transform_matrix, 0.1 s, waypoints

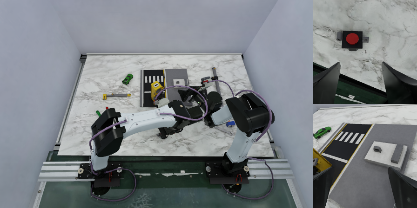R 410 -130 92, 87 49 -4, 46 -84 -28, 85. L 172 -24 99, 38 19 -91, 51 -86 3, 65. Camera -108 40 840, 49 -1 -87, -1 -100 0
right matrix: 0.176 0.464 0.868 0.410 -0.225 -0.840 0.494 -0.130 0.958 -0.282 -0.043 0.092; gripper: 0.085
left matrix: 0.771 0.512 0.378 0.172 0.477 -0.858 0.190 -0.024 0.422 0.034 -0.906 0.099; gripper: 0.065

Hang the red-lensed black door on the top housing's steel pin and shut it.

right matrix: 0.175 0.465 0.868 0.410 -0.223 -0.840 0.495 -0.131 0.959 -0.280 -0.043 0.091; gripper: 0.086
left matrix: 0.783 0.505 0.363 0.156 0.470 -0.863 0.187 -0.014 0.407 0.024 -0.913 0.079; gripper: 0.066
